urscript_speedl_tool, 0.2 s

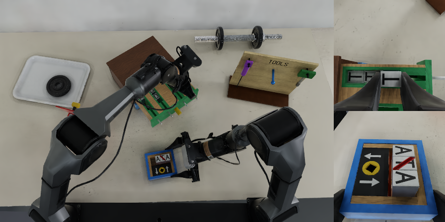R 23 845 163, -81 57 -16, -20 0 98, 88. L 60 734 416, 34 88 34, 60 7 -79, 22. Camera 865, 0 92 38, 100 -1 0

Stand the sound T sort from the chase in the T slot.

speedl(in_tool([0.001, -0.002, 0.001, 0.02, -0.02, -0.01]), a=5) # right
rq_move(70) # right
speedl(in_tool([0.001, 0.022, -0.001, 0.00, 0.00, 0.00]), a=5) # left
rq_move(227) # left
